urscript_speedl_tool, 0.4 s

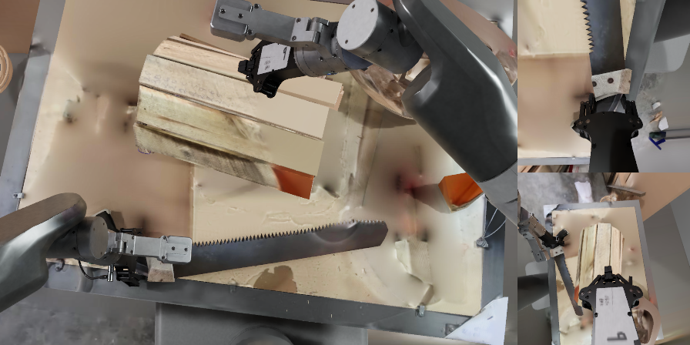R -16 820 308, -59 79 16, 20 -5 98, 0. L -214 1116 62, 19 98 -5, -2 -5 -100, 61. Camera 1132, 0 98 19, 100 0 0

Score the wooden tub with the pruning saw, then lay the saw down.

speedl(in_tool([0.000, 0.000, 0.000, 0.00, 0.00, 0.00]), a=5) # right
rq_move(255) # right
speedl(in_tool([-0.001, 0.001, 0.002, 0.01, 0.00, 0.00]), a=5) # left
rq_move(0) # left
